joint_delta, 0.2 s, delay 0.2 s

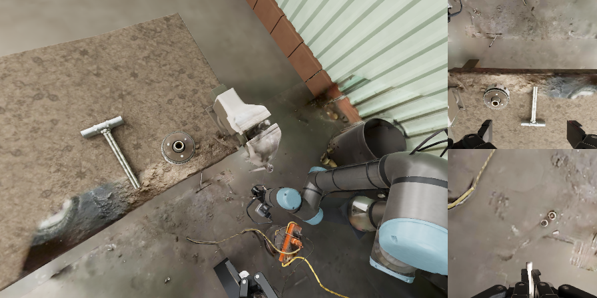R joints 120 -40 135 -184 -90 102, 271 0 176, -1 -1 -100, 95 30 -1, 6. L joints 71 -126 112 -102 -81 -16, 377 369 807, 46 1 -89, 0 100 1, 88. Camera 525 341 1128, 4 -32 -95, -51 -82 26

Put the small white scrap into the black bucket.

R480476539483500483494
